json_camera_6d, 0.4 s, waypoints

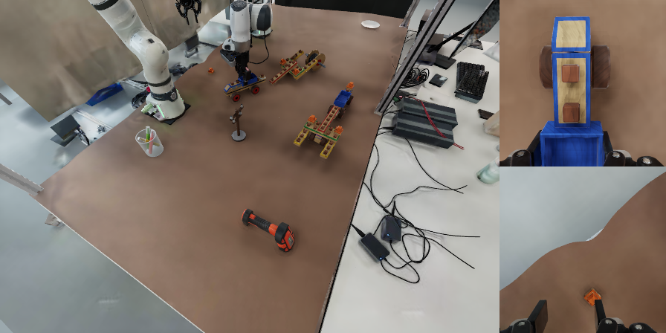R -324 -820 1168, 1 56 83, 89 -38 25, 48. L -37 -472 1141, 2 55 83, -51 -71 48, 53. Camera 765, -2 -56 -83
{"right": {"position": [-0.324, -0.820, 1.168], "rotation": [-0.456, -0.734, 0.504, 0.890, -0.384, 0.246], "gripper": 0.048}, "left": {"position": [-0.037, -0.472, 1.141], "rotation": [-0.858, 0.437, -0.271, -0.514, -0.709, 0.483], "gripper": 0.053}}

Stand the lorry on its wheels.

{"right": {"position": [-0.324, -0.820, 1.168], "rotation": [-0.461, -0.727, 0.509, 0.887, -0.389, 0.248], "gripper": 0.048}, "left": {"position": [-0.037, -0.473, 1.141], "rotation": [-0.858, 0.437, -0.270, -0.514, -0.708, 0.484], "gripper": 0.012}}
